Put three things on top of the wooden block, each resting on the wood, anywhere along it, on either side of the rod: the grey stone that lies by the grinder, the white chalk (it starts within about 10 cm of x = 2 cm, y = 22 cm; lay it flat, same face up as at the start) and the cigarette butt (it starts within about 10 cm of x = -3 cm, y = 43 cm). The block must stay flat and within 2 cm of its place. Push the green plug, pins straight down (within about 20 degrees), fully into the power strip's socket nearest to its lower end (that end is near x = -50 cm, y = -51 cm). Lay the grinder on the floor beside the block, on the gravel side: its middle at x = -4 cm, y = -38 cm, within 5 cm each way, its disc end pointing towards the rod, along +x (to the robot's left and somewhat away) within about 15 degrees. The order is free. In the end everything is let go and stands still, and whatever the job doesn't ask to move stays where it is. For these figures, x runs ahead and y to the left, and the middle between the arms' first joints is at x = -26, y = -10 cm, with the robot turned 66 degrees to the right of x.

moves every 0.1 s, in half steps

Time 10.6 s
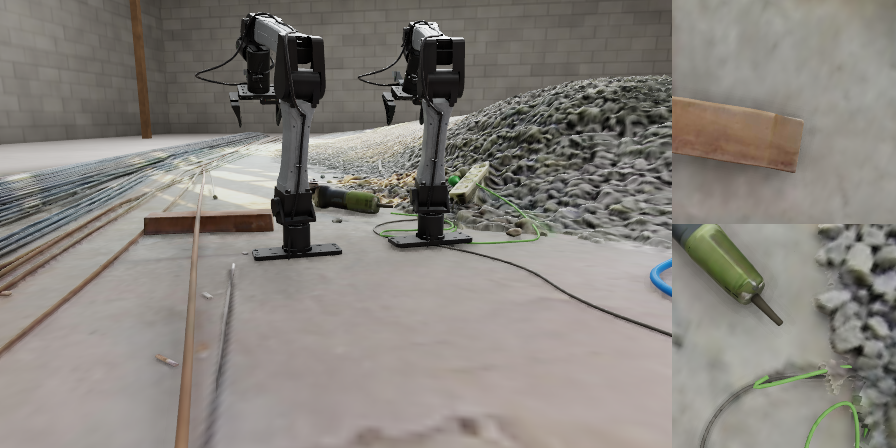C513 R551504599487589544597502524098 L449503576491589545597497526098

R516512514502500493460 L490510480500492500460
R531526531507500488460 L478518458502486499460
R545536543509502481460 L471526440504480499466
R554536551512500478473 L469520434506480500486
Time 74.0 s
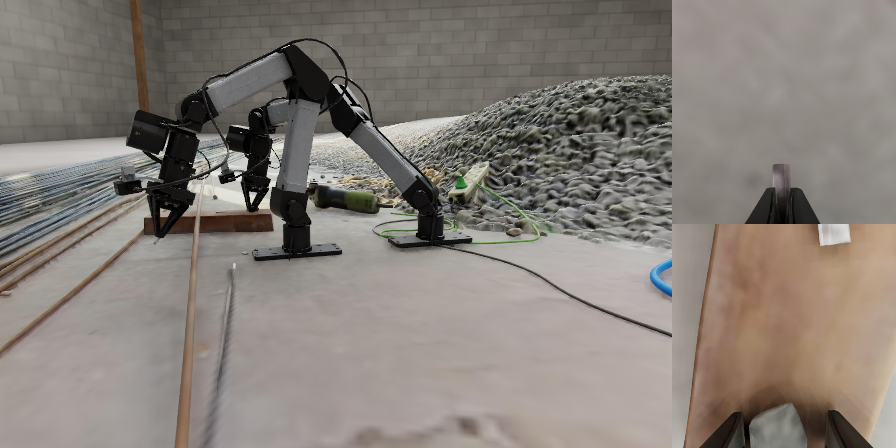C513 R442561576481598492468501595033 L412555476471594481443499582006

R511424509 L473492568511546516500
R514430506 L481492551508534514500
R535442519500508500500 L477488560509540516500
R555458532497514497500 L472486570511546518500
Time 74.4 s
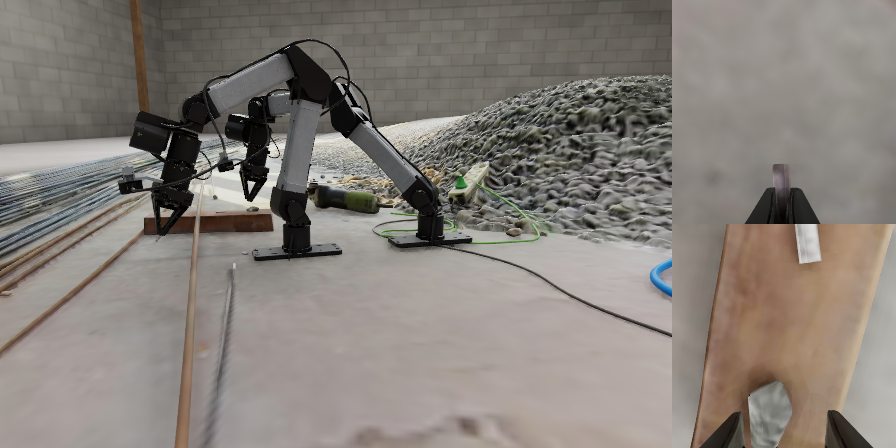C513 R442555577480598493469501595033 L410556483468594490458495591006

R570458549498520499500 L467486584512556520500
R570444557500522506500 L467486590514560521500
R568434556503524510500 L470486592515560523500
R558434552504522513500 L468484592513560525500
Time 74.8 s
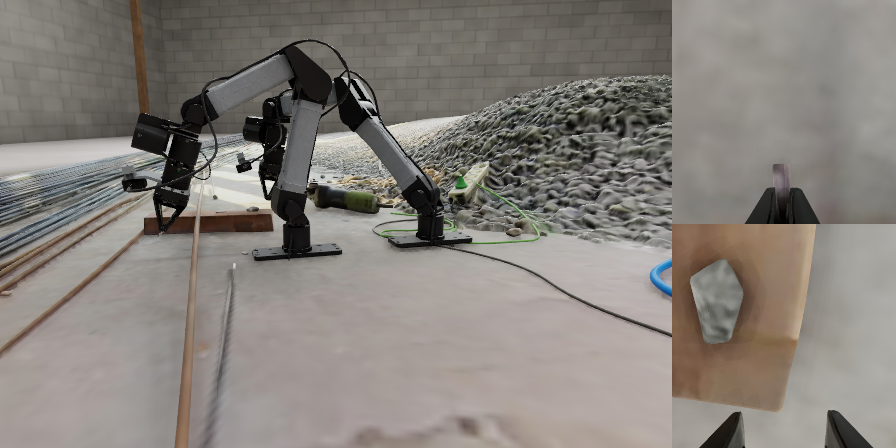C513 R454554586483598492480504598033 L407556495464593504483489598006

R552440552504522515540 L466482595514560527500
R552448554504524513540 L466480595514562529500
R552450554504524513540 L466478595517562531500
R550450552504524515526 L468480594517560531500
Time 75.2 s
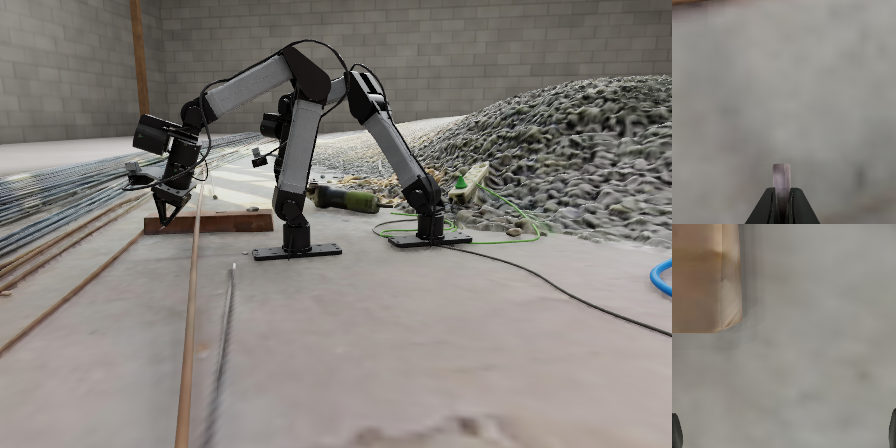C513 R463552595481598495492504600088 L404555508461590520512484598006

R552448552504522515516 L469482596517560531500
R552446552504522515500 L469484598518562528500
R552446552504522515500 L471486597518560528500
R553448549504522513500 L471484597521560529500
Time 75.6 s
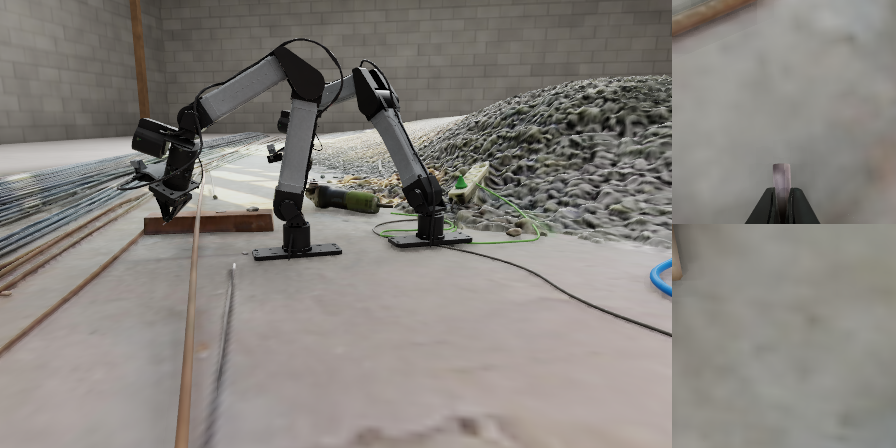C513 R473551603479598498504503600097 L402556520463586535539480590006

R553450548504524513500 L469478598521560531500
R553450548506524513500 L467476598522560533500
R555450547506524513500 L467472598522558535500
R553450548506522513500 L464464600523558537500
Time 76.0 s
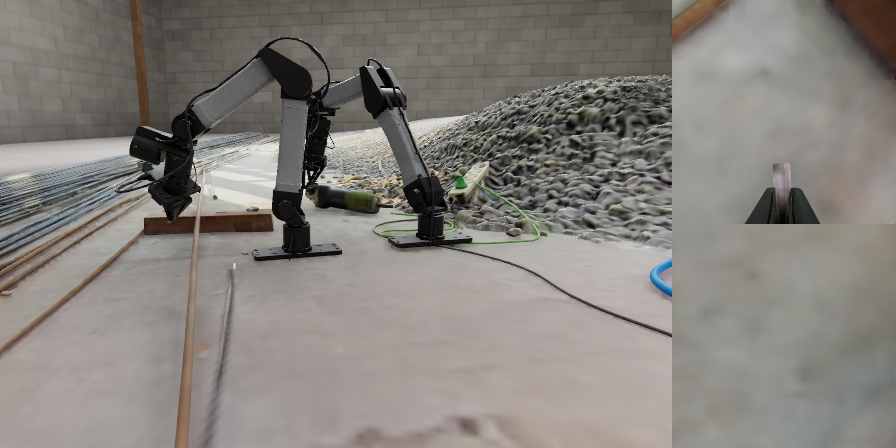C513 R482549612478597501517503599097 L400558533469581550562478575006

R553450549506522513500 L462460600525558539500
R556450551506524513500 L462460602528558540500
R556448551506524513500 L467462603530558539500
R556446551508524512500 L469462604530558539500
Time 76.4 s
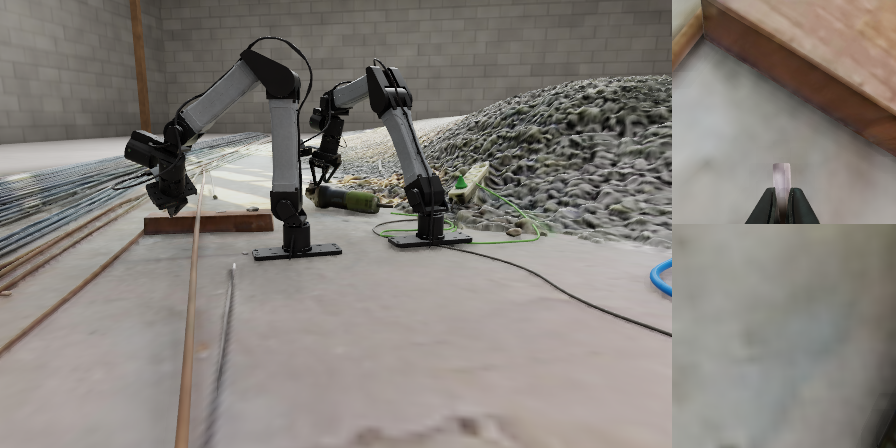C513 R492549620477597504529503596097 L396558546475573563581480555006

R554444553508524512500 L469458604532556541500
R553440556510524514500 L470456606532556541500
R554440558510524514500 L473458605534556540500
R555450555508524512500 L475462605536556540500
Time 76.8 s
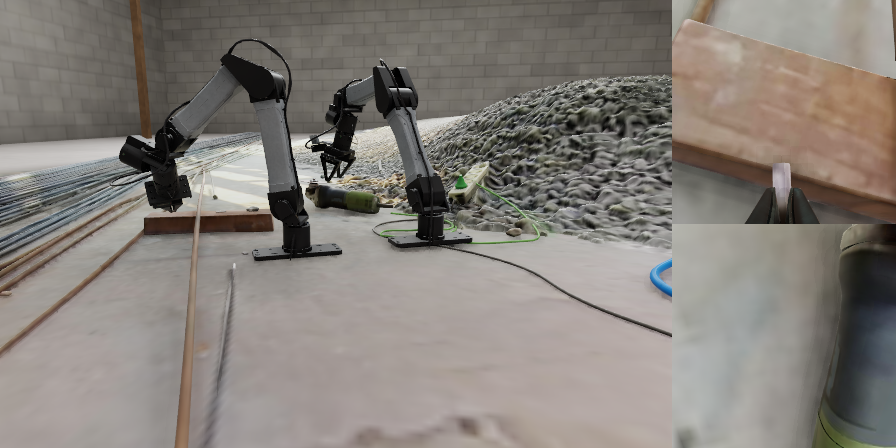C513 R501546629475596510541501591097 L393557560484564575594486531006

R553466556505524511500 L480484591533548536500
R553484556503524510500 L484506577532542533500
R534510540500516508500 L490510553526530526500
R516526527500510506500 L491504536523522523500
